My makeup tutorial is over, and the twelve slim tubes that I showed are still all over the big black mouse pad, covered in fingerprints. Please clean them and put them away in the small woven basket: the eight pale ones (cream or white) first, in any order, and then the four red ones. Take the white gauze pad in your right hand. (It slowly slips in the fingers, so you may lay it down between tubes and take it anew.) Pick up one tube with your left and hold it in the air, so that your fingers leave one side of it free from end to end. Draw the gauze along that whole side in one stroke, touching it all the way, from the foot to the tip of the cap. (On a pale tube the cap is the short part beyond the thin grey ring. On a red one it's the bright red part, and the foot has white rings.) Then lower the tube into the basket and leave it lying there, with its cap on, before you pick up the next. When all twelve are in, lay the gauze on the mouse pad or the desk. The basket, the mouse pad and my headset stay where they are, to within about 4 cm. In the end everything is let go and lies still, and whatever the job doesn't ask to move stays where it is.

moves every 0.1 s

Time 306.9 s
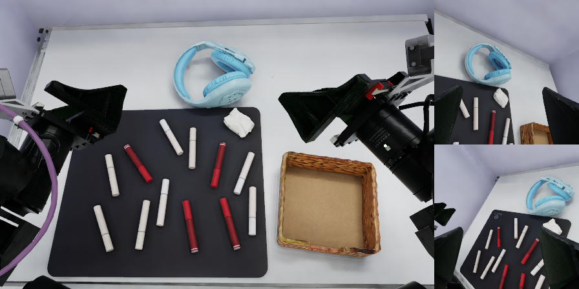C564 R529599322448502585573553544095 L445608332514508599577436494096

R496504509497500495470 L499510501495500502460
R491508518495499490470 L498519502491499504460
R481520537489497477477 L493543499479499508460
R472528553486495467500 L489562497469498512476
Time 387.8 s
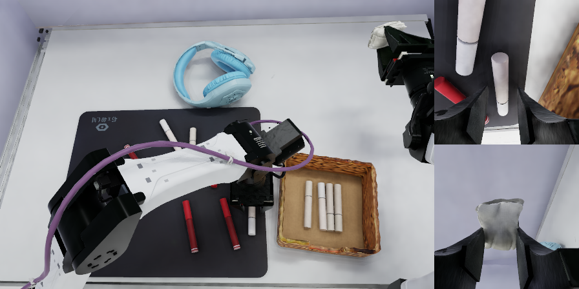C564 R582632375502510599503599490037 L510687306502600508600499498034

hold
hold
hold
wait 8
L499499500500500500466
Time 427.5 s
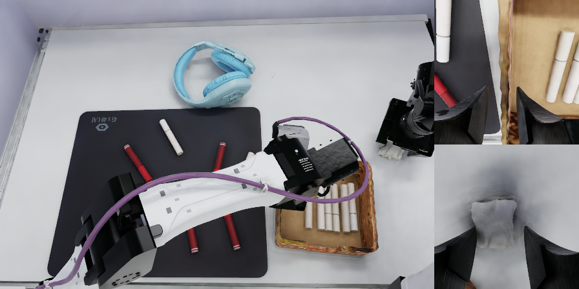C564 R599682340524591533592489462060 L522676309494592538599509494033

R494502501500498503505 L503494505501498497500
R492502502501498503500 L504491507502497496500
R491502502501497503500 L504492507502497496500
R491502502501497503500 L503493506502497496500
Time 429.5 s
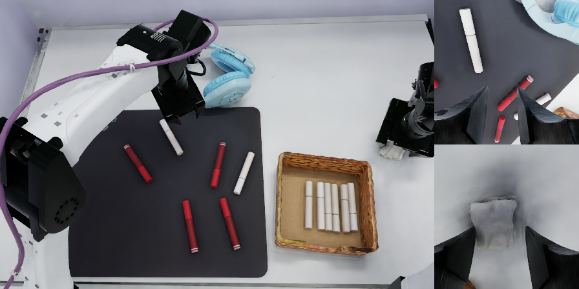C564 R599682339524591533592489462062 L468666351487596525587499549033

R493506506501497503500 L455561501484493503500
R493506506501497503500 L474551497489497501500
R493506506501497503500 L491534495494501500500
R493507506501497503500 L499521495497502499500
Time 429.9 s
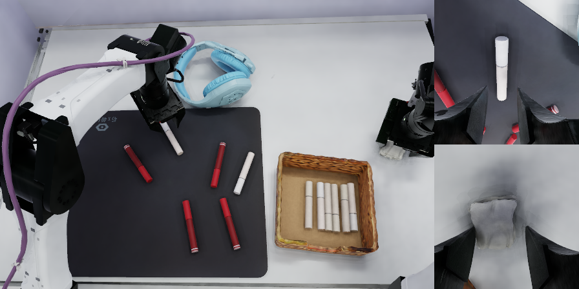C564 R599682339524591533592489462062 L458677351484598515584506554033

R493506506501497503500 L502515496498502499500
R493506506501497503500 L501514495497502500500
R493506506501497503500 L500514493496502501500
R493506506501497503500 L499513493496502501500
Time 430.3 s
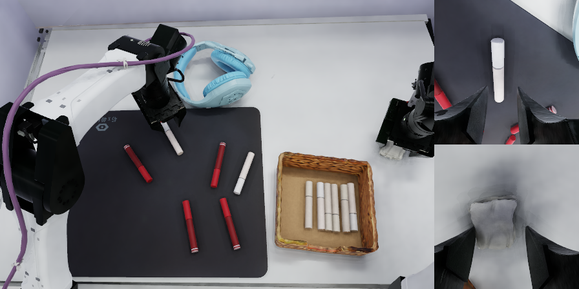C564 R599682339524591533592489462062 L459678352485598515584505554033

R493506506501497503500 L499513493496502501500
R493506506501497503500 L499510494497501501500
R493506506501497503500 L500506497
R493506506501497503500
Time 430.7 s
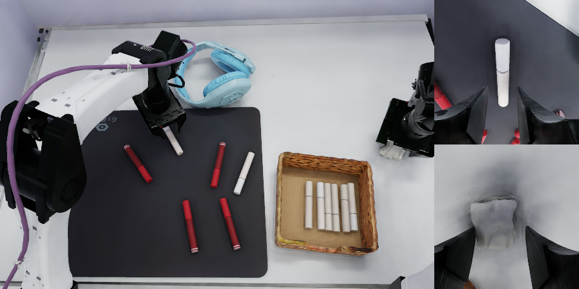C564 R599682339524591533592489462062 L458681350484598512585507553033

R492506506501497503500
R493506506501497503500
R493506506501497503500
R493506506501497503500
R493503506501497503495 L501505498
R493500506501497503495 L502511497
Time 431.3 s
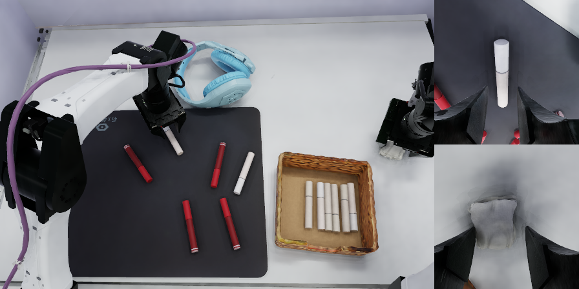C564 R599682339524591533592490462060 L458682350484598512585507553033

R493500506501497503495 L502513497
R494500506500498502493 L502511499
R494499507501498502495 L502506502
R495499507501498502493 L502504502
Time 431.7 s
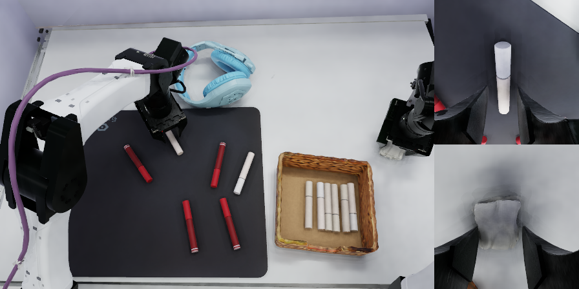C564 R598682340523592533592491462053 L458685349484598512585507553033

R496499506501498501493 L501502502
R496499506501498501495
R497499506501498501493
R498499506501498500493
